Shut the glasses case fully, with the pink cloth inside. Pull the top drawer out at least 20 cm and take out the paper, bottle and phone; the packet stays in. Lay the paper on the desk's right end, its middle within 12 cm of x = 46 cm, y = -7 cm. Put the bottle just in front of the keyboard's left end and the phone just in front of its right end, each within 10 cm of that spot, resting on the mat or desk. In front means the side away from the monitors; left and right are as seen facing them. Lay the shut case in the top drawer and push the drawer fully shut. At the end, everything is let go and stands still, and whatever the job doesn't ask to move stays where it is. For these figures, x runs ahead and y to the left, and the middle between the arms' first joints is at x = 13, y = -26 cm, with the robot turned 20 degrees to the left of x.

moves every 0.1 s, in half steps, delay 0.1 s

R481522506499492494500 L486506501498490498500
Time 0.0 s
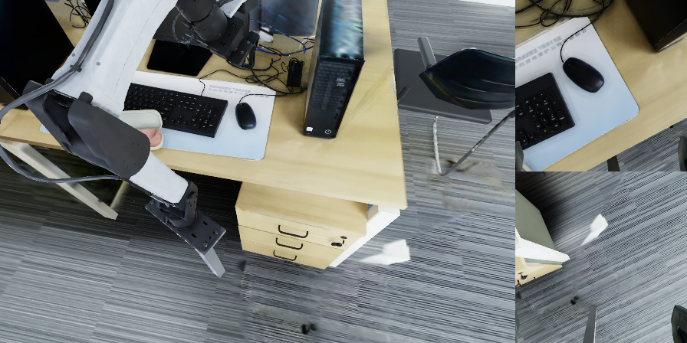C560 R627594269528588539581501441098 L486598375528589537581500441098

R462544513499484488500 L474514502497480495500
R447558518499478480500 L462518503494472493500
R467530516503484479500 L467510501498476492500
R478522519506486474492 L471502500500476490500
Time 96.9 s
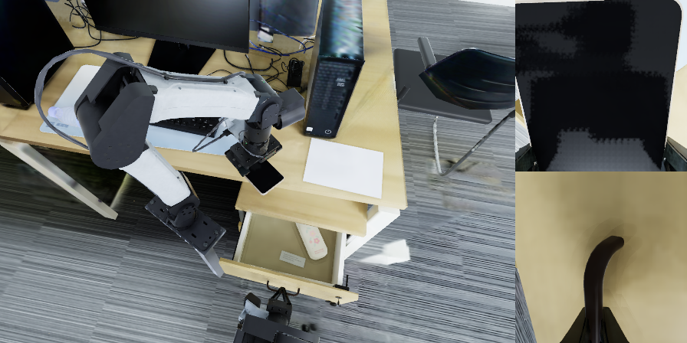C560 R518726278522553582512415552009 L494656344492600505573503568075

R510498578 L453490566503472497490
R510498582 L449490563504472499490
R509498584503494503492 L443492558502472500490
R508498582503494503492 L441494556502472500490
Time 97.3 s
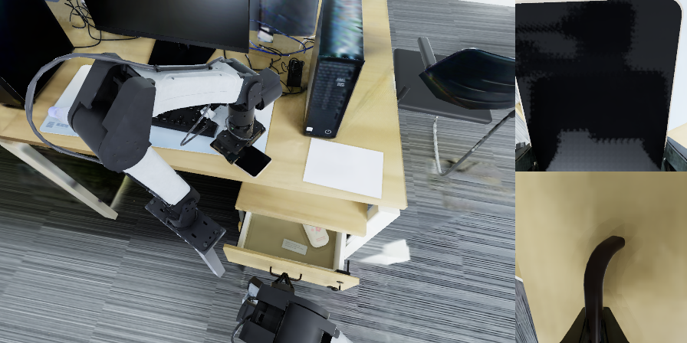C560 R520726288522555581512416553009 L486656353491600504561502579075

R509496584503494503492 L434494552502470500490
R509498586505494503492 L431494549504470499490
R509498584505494503492 L434494544504472499490
R510498588505494503492 L430498526504472499490
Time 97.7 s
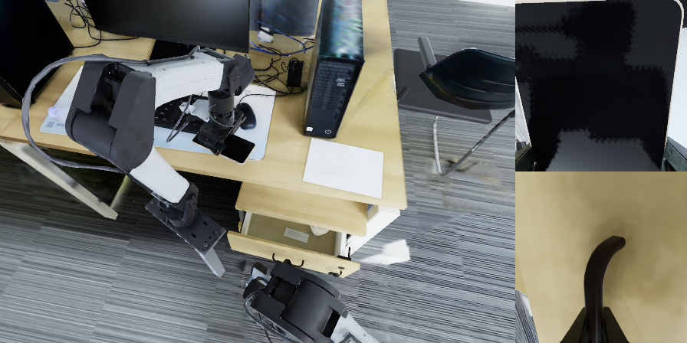C560 R523726299523555580512417554009 L473656361491600502542502591075

R515498591505492503492 L425504513502470500490
R511498586505492503492 L429508502502472500490
R510498580505492503492 L446538496500480502490
R509498574505492503492 L467564497500488502490
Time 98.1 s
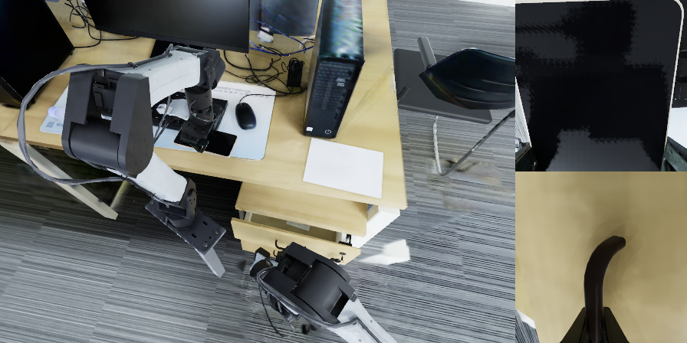C560 R525726309523555580512417554009 L462657361491600500527502596075

R505498558505492503492 L482562502
R503498557505492503492 L491552512
R503500557505492503492 L497544523508498500490
R503500559505492505492 L499540521506500501490
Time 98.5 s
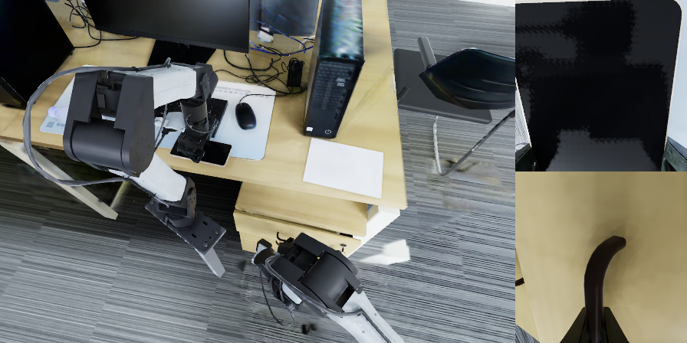C560 R527726315524555580511417554009 L460665359491600500525503597075

R504500561505490505492 L497536515
R502500555505490505492 L497526513
R501500551505490505492 L497518513
R500500543505490505492 L496514511502498502514
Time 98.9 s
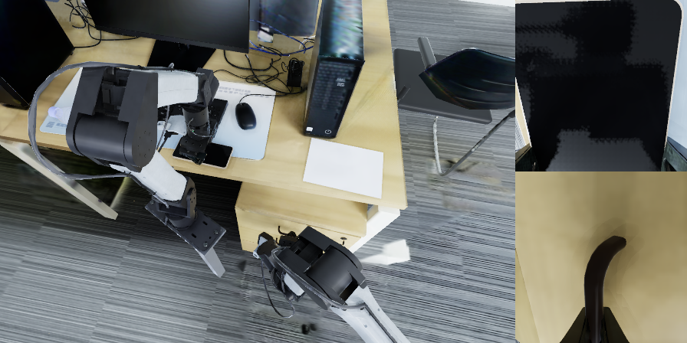C560 R528726320524555580511417554009 L460668360491600501525501597075

R498500537505490505492 L495512507500498502512
R498500537505490505492 L495482505498498502511
R498500537505490505492 L495452503
R498500537505490505492 L495428503
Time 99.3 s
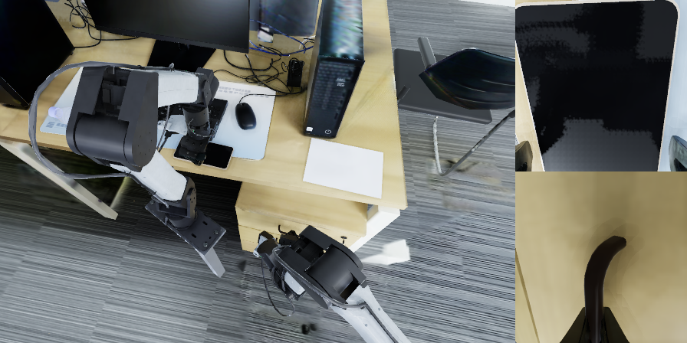C560 R528726320524555580511417554009 L460667361491600501525501597087

R498500537505490505492 L495412505
R498500537505490505492 L493412495
R498500537505490505492 L491420488492498502500
R496500528505490505492 L491448486490498502500
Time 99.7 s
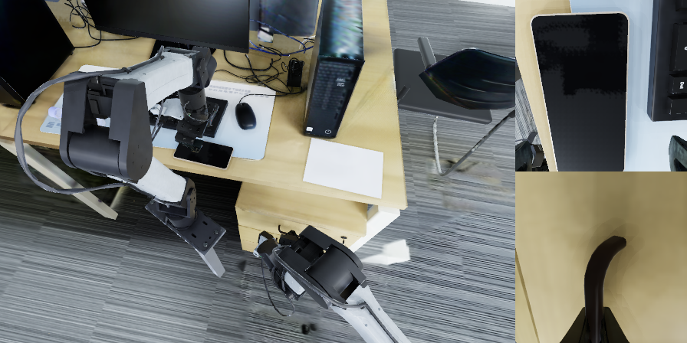C560 R528726320524555580511417554009 L461653363492600505525497597087

R494500520505490505492 L491476486490498502500
R493500514505490505532 L493496487493498504500
R492500508505490505532 L495500495
R486500511507492515524
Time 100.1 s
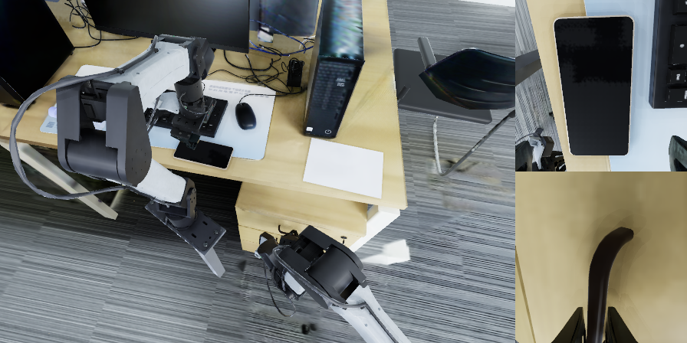C560 R534727318533554578498418558039 L460649361491600502525500597087

R452498525513490538500 L497500503
R432486517517490549500 L497500505
R422478501517490556500 L497500505
R416464482517490558500 L497500505
